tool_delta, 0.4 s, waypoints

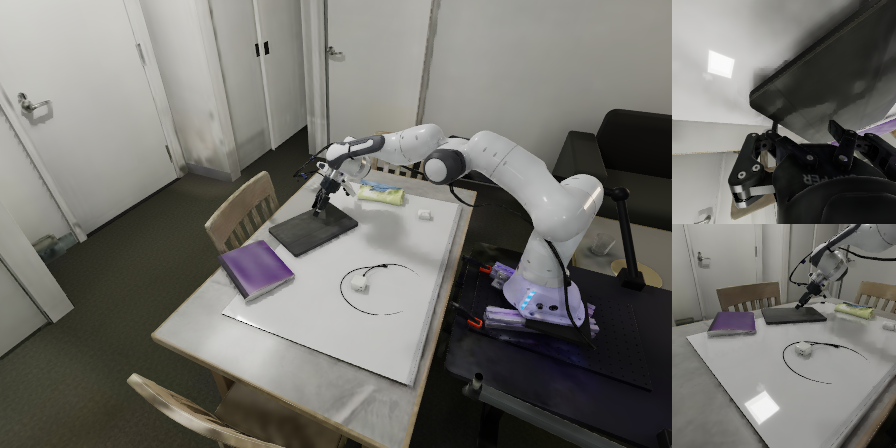R -97 863 1214, -50 83 -27, 11 -24 -96, 88. Camera 884, 0 61 80, 100 1 0

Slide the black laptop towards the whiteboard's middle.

R532519484498503515500
